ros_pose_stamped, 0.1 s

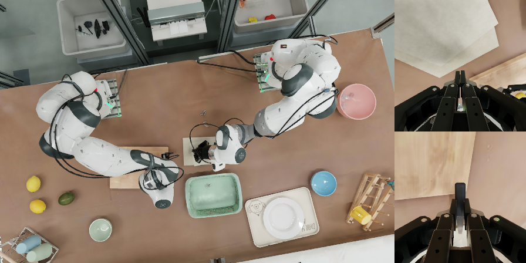R 346 -178 64, -58 4 -82, -82 2 58, 12. L 350 -25 67, -14 -57 -81, 78 -57 26, 4. Camera 344 -4 1380, -7 1 -100, 18 98 0
right_pose: {position: {x: 0.3459, y: -0.1779, z: 0.0644}, orientation: {x: 0.663, y: -0.685, z: -0.227, w: 0.201}}
right_gripper: {position: 0.0122}
left_pose: {position: {x: 0.3496, y: -0.0255, z: 0.0672}, orientation: {x: 0.865, y: 0.396, z: -0.192, w: 0.240}}
left_gripper: {position: 0.0043}

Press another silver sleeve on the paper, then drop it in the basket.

right_pose: {position: {x: 0.3460, y: -0.1777, z: 0.0642}, orientation: {x: 0.663, y: -0.685, z: -0.227, w: 0.201}}
right_gripper: {position: 0.0000}
left_pose: {position: {x: 0.3480, y: -0.0321, z: 0.0813}, orientation: {x: 0.753, y: 0.594, z: -0.218, w: 0.180}}
left_gripper: {position: 0.0000}
